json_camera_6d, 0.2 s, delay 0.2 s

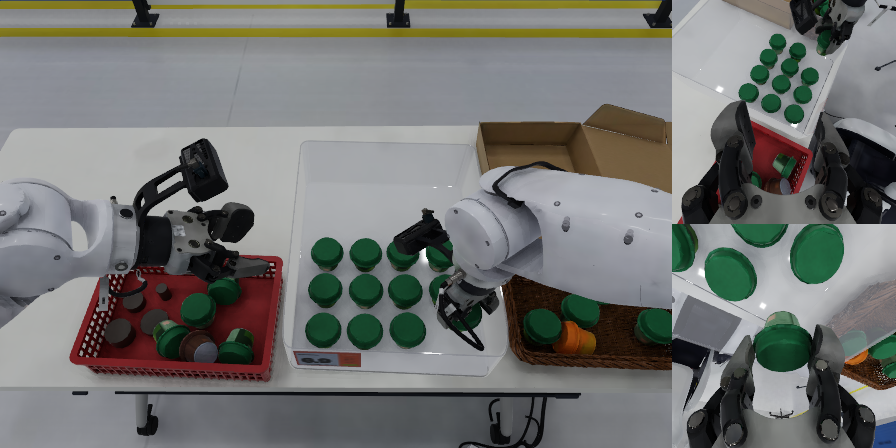R 186 130 712, 2 56 83, 83 -47 30, 60. L -103 27 605, 82 6 57, 38 70 -61, 67. Camera 773, -2 -57 -82
{"right": {"position": [0.186, 0.130, 0.712], "rotation": [-0.554, -0.685, 0.473, 0.832, -0.469, 0.296], "gripper": 0.060}, "left": {"position": [-0.103, 0.027, 0.605], "rotation": [0.435, -0.714, -0.549, 0.375, 0.698, -0.610], "gripper": 0.067}}

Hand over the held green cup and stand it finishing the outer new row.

{"right": {"position": [0.188, 0.139, 0.723], "rotation": [-0.555, -0.676, 0.485, 0.832, -0.464, 0.306], "gripper": 0.049}, "left": {"position": [-0.113, 0.028, 0.605], "rotation": [0.439, -0.685, -0.581, 0.380, 0.728, -0.570], "gripper": 0.068}}
